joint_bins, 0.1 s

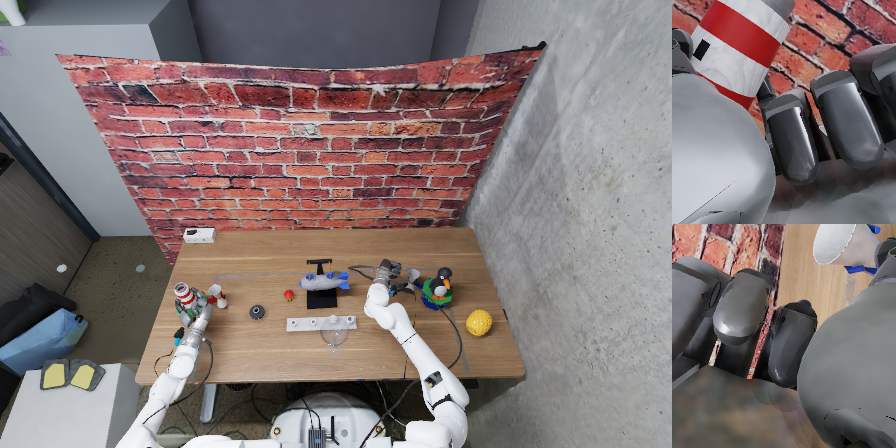R joints -28 -32 -36 -95 -115 20 59, 668 -317 153, 25 -93 -27, -97 -25 -3, 60, tips -74 -129 230, -69 -203 231, -30 -140 134, -6 -137 140, 10 -146 127. L joints 53 59 31 -68 159 36 -10, 594 548 157, 63 65 42, 71 -70 1, 52, tips -65 141 220, -65 206 220, -28 154 120, -7 157 116, 12 162 110. Camera -71 -41 1339, 65 0 -76, -2 -100 -1

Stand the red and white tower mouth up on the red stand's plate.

128 128 128 128 128 128 128 168 128 128 128 128 128 128 128 128 128 128 128 128 128 128 128 127 126 129 132 129 130 128 15 128 128 128 128 128 128 128 128 128 128 128 128 128 128 128
